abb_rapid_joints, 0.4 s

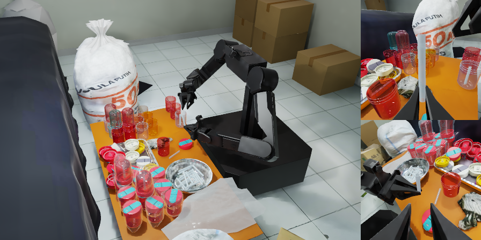R joints -16 37 41 -128 -56 -9 41, 334 -39 242, 47 80 -37, 76 -58 -28, 27. L joints 19 -43 -59 108 36 -2 6, 361 48 169, 55 -83 -5, -84 -55 -3, 8. Camera 920 1478 1268, -28 -77 -56, -94 35 0
T_ROB_R: MoveAbsJ [-16.2,36.9,40.9,-127.9,-55.8,-8.6,41.3], vmax, fine, tool0;
T_ROB_R: g_MoveTo 27.2;
T_ROB_L: MoveAbsJ [19.0,-43.1,-59.1,107.7,36.1,-1.7,6.4], vmax, fine, tool0;
T_ROB_L: g_MoveTo 7.9;

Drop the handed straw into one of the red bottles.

T_ROB_R: MoveAbsJ [-16.7,35.4,42.1,-126.5,-54.6,-8.9,41.7], vmax, fine, tool0;
T_ROB_R: g_MoveTo 28.3;
T_ROB_L: MoveAbsJ [17.5,-41.2,-59.7,107.3,35.0,-0.6,7.3], vmax, fine, tool0;
T_ROB_L: g_MoveTo 6.6;
